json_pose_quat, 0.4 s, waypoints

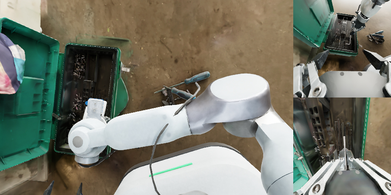R 298 212 149, 14 27 -95, -44 -84 -31, 6. L 127 332 294, 72 -26 -64, -34 -94 0, 101. Camera 284 -100 849, 4 14 -99, -34 -93 -15
{"right": {"position": [0.298, 0.212, 0.149], "rotation": [0.151, -0.960, 0.234, -0.037], "gripper": 0.006}, "left": {"position": [0.127, 0.332, 0.294], "rotation": [0.073, 0.893, -0.154, 0.416], "gripper": 0.101}}

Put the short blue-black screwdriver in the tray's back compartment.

{"right": {"position": [0.296, 0.208, 0.159], "rotation": [0.150, -0.960, 0.235, -0.037], "gripper": 0.019}, "left": {"rotation": [0.073, 0.894, -0.154, 0.415]}}
